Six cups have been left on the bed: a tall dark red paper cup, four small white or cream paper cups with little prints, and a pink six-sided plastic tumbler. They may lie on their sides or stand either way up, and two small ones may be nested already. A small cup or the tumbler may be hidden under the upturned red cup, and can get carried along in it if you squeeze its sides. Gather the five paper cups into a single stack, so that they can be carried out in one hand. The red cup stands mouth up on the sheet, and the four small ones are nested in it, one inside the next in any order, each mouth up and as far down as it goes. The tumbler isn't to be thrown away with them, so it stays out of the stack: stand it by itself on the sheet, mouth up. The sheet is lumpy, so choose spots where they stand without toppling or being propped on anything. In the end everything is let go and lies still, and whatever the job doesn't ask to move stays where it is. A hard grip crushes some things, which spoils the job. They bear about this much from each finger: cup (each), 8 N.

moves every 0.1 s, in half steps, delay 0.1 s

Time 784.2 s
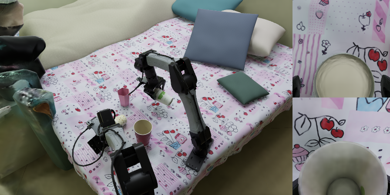C544 R515708466528596497562485577072 L445709393457582539565498576091

L497522510496506499500
L498520509496504499500
L499520510496506499500
L499522510496506499500
L499522510496504499500
L499516510
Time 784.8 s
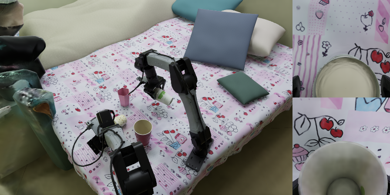C544 R515707466528596497562484577072 L445711393458582538566499575091

L499502510
L498492512
L498490512
L501494508
L502498504
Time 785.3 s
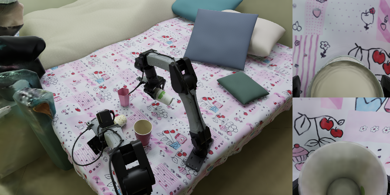C544 R515707466528596497562485577072 L445712394458582538566500575091

hold
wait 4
L501500498500500500467
L501500498500500500467
L500500500500500500484
hold
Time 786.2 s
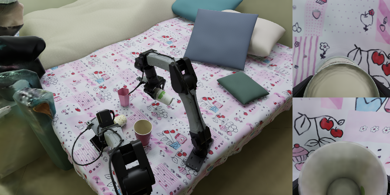C544 R515707466528596497562485577072 L445711394458582538566500575059

hold
hold
R485478487506496508500
R471456475514494514500
R470454470516494516500
R459444447517492520500 L502472501
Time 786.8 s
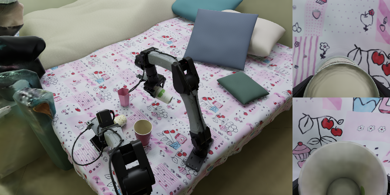C544 R513699465521598505561483577072 L445711394458582538566500575059

R453442429519490524500 L502442501
R450432413521490531500 L502418504
R451426409523492535500 L499404507506500502500
R463442414518494531500 L499422504509500502500
R471462420514496527500 L499440504510500503500
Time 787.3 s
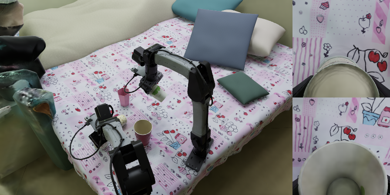C544 R504680450495596526557481580072 L444703394459584535566501575059

R479480432509496521500 L501460498507500504500
R480484434508496522500 L503468497506500502500
R480480431509494526500 L503468497506500502500
R485486437508496522500 L503468497506500502500
R487486434506496524500 L503470497506500502500
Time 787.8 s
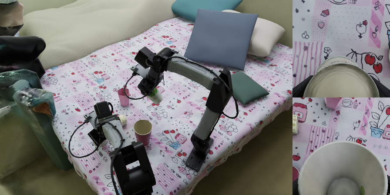C544 R500669437473589536555483582072 L444701394458583536566500575059

R486490430506494526500 L501480498
R490502444504496519500 L501492498
R491500443506496524500
R489502438508494528500 L501504498
R491506430510492532500
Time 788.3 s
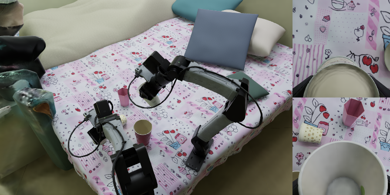C544 R497662424450577540551489585072 L444698394457582538566499575059

R491504433510492535500
R489516438508494533500
R487528444508494531500
R492536467504500517500
R494542474502502513500
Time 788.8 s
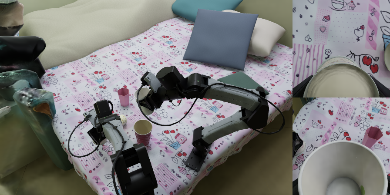C544 R495657410425554539544495590072 L444698394457582538566499575059

R487542476504502514500
R489546473504500514500
R491544479504502508500
R493544486502504504500
R492542488503504503500
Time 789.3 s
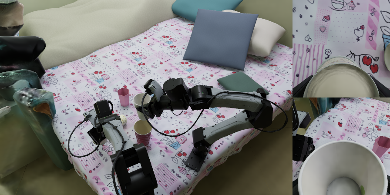C544 R494659404417540538541498591072 L444698394458582538566499575059

R493544489502504501500
R493544489502504501500
R493544489502502501500
R492542491502502501500
R494540495
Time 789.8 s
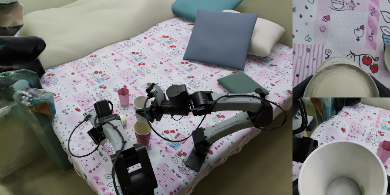C544 R493660401413533538540499592072 L444698394458582538566499575059

R494538498500504494500
R496536499499504492500
R494534498498504493500
R494532498498504493500
R494534498498502493500
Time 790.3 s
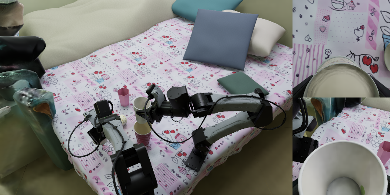C544 R493661401414532538540499592072 L444698394458582538566499575059

R494528500500502494500
R496520499
R497508500
hold
hold
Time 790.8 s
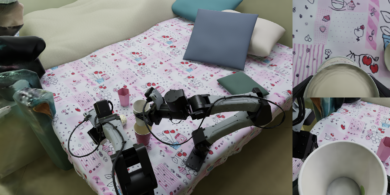C544 R493665401415535539541499591072 L444698394458582538566499575059

hold
R505522497 L503498505506500490500
R508540494503500503500 L505494512514500480500
R511556493 L509486523523498470500
R511556496 L510476529531496463500
R508556499 L510466537535496459500
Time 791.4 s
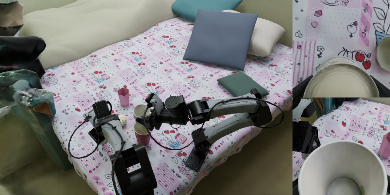C544 R494673400414533539541498591072 L447698396468584544566487574059

R506558502 L515458544537498456500
R503558503 L517452548539498454500
R503558503 L520454548537500450500
R503556503 L521454549535500449500
R502558504 L521456552533500449500
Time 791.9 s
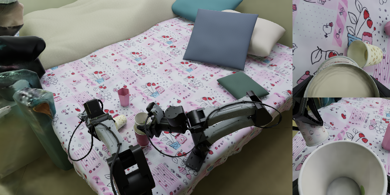C544 R494686400414532539541499591072 L450691402490579561557454569059

R502538504 L523464553531502448500
R502522501 L523468553530502446500
L521466552528502445500
L520462551526504444500
L519460552526504444500
